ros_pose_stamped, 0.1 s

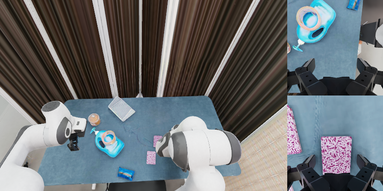R 352 -269 18, 0 0 -100, -23 -97 0, 85. L 320 304 311, -3 -2 -100, -100 -3 3, 85. Camera -42 -60 1115, 65 -1 -76, -4 -100 -1
right_pose: {position: {x: 0.3521, y: -0.2693, z: 0.0184}, orientation: {x: -0.993, y: 0.115, z: 0.002, w: 0.001}}
right_gripper: {position: 0.0849}
left_pose: {position: {x: 0.3200, y: 0.3038, z: 0.3111}, orientation: {x: 0.718, y: -0.696, z: -0.004, w: 0.016}}
left_gripper: {position: 0.0849}

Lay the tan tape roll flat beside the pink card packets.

right_pose: {position: {x: 0.3580, y: -0.2277, z: 0.0541}, orientation: {x: -0.993, y: 0.116, z: 0.000, w: 0.001}}
right_gripper: {position: 0.0850}
left_pose: {position: {x: 0.3170, y: 0.3539, z: 0.3279}, orientation: {x: 0.714, y: -0.700, z: -0.011, w: 0.018}}
